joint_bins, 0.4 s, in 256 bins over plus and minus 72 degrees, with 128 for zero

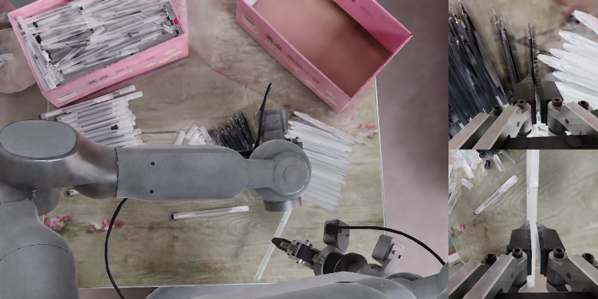R joints -35 23 -87 126 121 38 6, 132 -78 63, 37 53 -76, -44 -62 -65, 9. L joints 7 -82 79 -93 -126 -10 -67, 320 -116 11, 25 -12 -96, -6 -99 10, 3. Camera 139 20 1204, 16 -3 -99, -17 -99 0

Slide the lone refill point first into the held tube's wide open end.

121 127 136 128 125 126 130 0 129 130 124 129 129 132 127 0
